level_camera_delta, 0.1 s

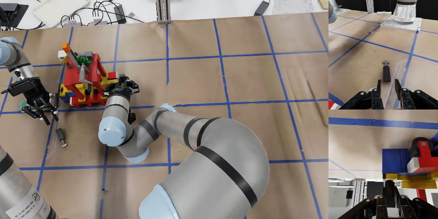R -201 705 448, -7 48 87, -100 1 -9, 20. L -483 746 302, 37 60 -71, -89 1 -45, 32. Camera 797, -5 91 41, 100 6 0

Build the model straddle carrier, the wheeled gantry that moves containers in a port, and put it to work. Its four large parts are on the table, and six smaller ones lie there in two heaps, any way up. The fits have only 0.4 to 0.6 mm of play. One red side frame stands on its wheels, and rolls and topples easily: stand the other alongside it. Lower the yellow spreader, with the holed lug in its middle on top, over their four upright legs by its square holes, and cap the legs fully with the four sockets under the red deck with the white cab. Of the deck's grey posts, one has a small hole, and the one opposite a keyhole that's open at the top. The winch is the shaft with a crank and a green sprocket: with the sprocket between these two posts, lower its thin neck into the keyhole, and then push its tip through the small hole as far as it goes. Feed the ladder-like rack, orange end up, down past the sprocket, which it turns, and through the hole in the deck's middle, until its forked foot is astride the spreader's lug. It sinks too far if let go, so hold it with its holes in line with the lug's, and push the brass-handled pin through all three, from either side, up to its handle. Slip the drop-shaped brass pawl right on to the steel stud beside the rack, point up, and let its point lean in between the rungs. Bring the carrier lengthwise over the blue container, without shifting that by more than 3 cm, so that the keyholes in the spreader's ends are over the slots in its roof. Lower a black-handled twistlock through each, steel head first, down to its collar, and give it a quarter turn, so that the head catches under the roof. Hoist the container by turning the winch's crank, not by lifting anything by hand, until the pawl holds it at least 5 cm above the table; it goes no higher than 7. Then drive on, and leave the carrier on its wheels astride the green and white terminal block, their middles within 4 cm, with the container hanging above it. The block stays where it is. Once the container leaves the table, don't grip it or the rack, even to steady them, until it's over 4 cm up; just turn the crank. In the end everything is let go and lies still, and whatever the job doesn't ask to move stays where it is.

R500500500500500500484 L500500500500500500501
